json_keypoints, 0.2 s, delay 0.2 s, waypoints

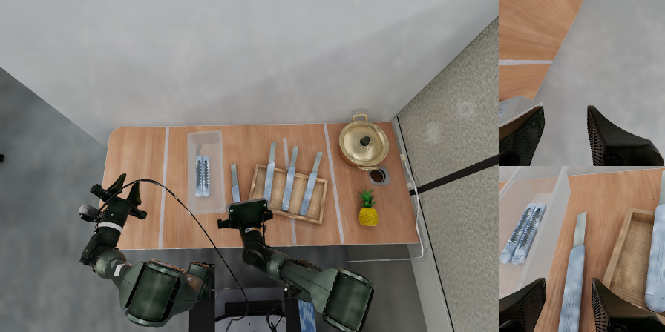R 220 26 68, 70 25 -67, 18 -97 -17, 41. L 273 348 172, 93 -4 -35, 32 51 80, 41. Camera 62 -3 931, 32 0 -95, -1 -100 0
{"right": {"points": [136.1, -3.6, 148.0, 214.4, 55.9, 72.7, 225.7, -3.5, 62.5]}, "left": {"points": [161.3, 352.4, 214.9, 283.2, 363.2, 196.5, 263.7, 332.1, 148.4]}}

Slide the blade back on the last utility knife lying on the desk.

{"right": {"points": [133.7, 2.1, 146.9, 213.8, 59.0, 71.3, 223.7, -1.8, 61.7]}, "left": {"points": [160.9, 352.7, 215.1, 282.6, 363.2, 195.9, 263.3, 332.8, 148.6]}}
